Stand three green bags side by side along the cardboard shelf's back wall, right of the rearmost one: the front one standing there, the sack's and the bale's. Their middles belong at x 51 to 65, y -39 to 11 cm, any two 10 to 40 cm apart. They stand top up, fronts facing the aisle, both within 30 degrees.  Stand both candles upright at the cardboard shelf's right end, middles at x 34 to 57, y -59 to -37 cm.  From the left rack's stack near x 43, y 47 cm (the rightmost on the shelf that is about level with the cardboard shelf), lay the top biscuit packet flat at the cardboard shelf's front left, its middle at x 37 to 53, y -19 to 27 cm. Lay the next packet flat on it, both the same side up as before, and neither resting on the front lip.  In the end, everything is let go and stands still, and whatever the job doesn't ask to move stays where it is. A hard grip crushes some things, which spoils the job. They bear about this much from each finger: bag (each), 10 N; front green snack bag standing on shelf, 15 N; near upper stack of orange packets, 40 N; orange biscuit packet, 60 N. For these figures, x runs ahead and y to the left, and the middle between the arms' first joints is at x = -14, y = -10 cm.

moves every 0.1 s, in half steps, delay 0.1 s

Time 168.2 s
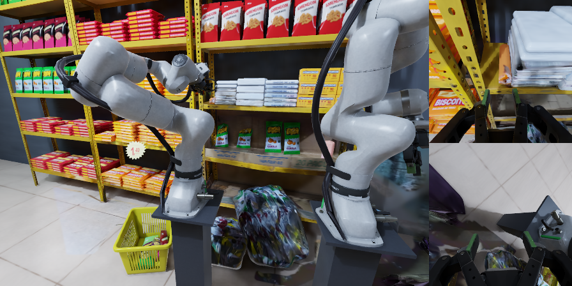C517 R697594427491587451419465453083e624460413 L491523562529546584595495469047e416498410

L507526501501506506500e487506515
L507522501501504506500e488504512
L506516499e492504511
L506508499e495502507
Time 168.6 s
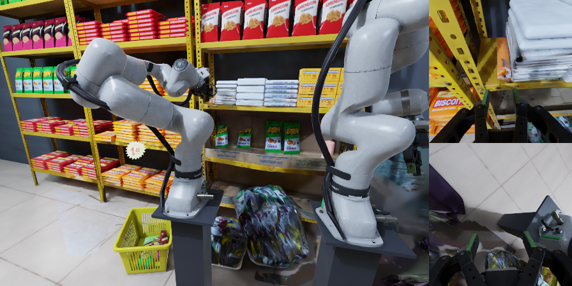C517 R697594427491587451419465453083e624460413 L492527562530547583594499467047e414499412

L504504500e497502504
L503504501
L504502500
L504502500
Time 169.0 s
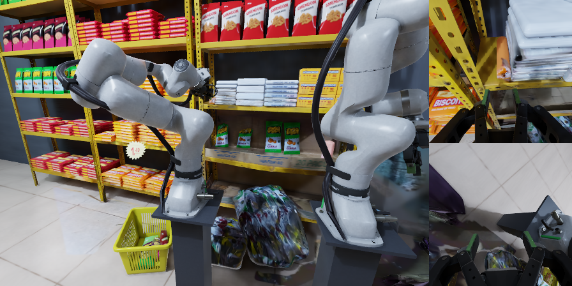C517 R697594427491587451419465453083e624460413 L492528562529547583594499467047e413499413

L504502500
hold
hold
hold
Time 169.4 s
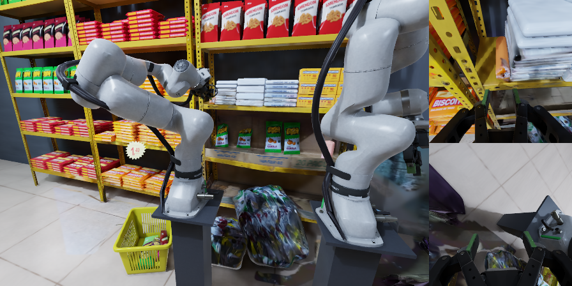C517 R697594427491587451419465453083e624460413 L492528562530547583594499467047e412500414

hold
L500502509501500484500
L502502517503496470500
L503502525503496465500
L508500525503494465500
L505498524504496462500
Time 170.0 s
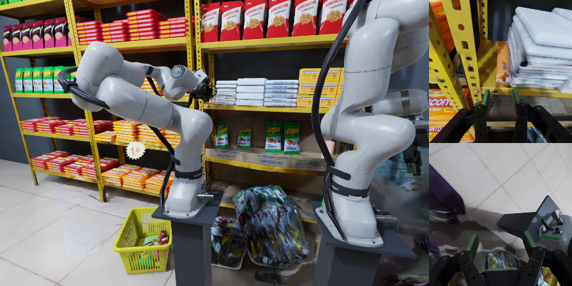C517 R697594427491587451419465453083e624460413 L493528565536539585593479470047e408503418

L502502521504494462500
L501502520503494465500e451594540
L504500521503494465500e463588538
L502500513502498481500
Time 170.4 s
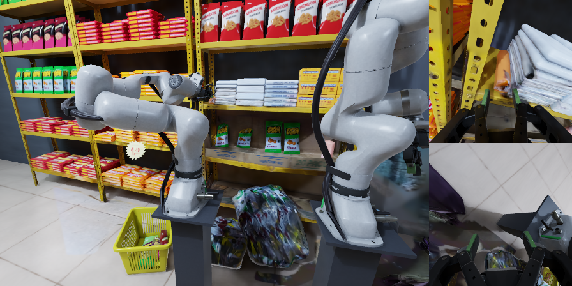C517 R697594427491587451419465453083e624460413 L493529570542526587584452474047e398521428

L499500512503498483500
L501496511502496477500
L500498513504496476500e487550520
L504504513503496479500e491534522
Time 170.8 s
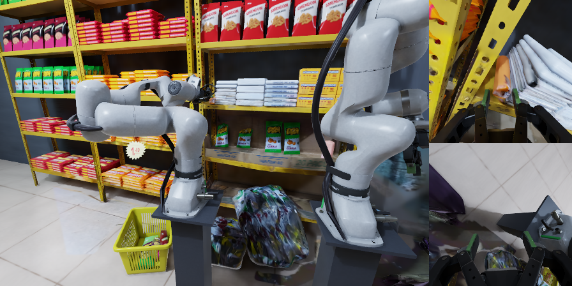C517 R697594427491587451419465453083e624460413 L493529572543519588577441475047e395531432

L500498513503496479500
L501496511502496477500
L500500509502498486500e497532513
Le500498504
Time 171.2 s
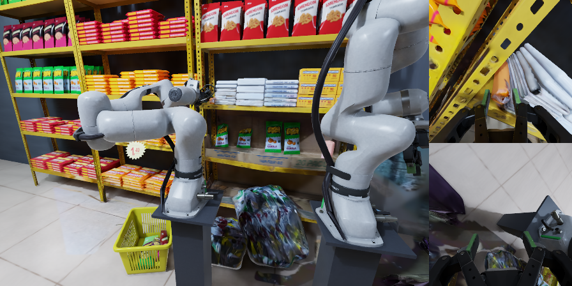C517 R697594427491587451419465453083e624460413 L494529575543511590568430476047e393539436

L499494498
L496494497
L498500496
hold
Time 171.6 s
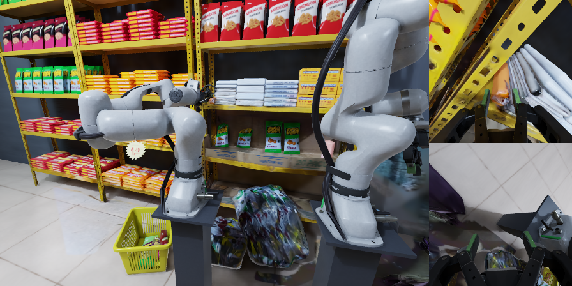C517 R697594427491587451419465453083e624460413 L494529575543511590567430476047e393538437

hold
hold
hold
hold
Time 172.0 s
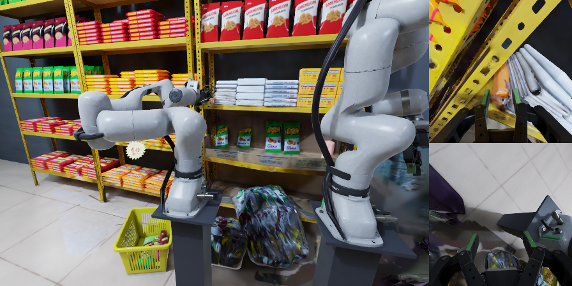C517 R697594427491587451419465453083e624460413 L494529575543511590567430476047e393538437

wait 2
L500500504
L503502510
L504502513500500500505e499474516
L510504515500500500505e500468522
L510504515
L507502514
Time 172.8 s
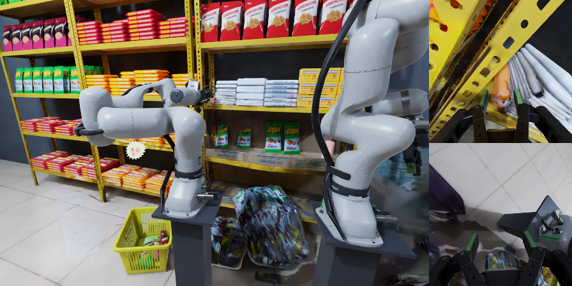C517 R697594427491587451419465453083e624460413 L495529577543511590567430476052e393536439

L504504512
L507504510
L508504512e500488518
L508504512e501486515
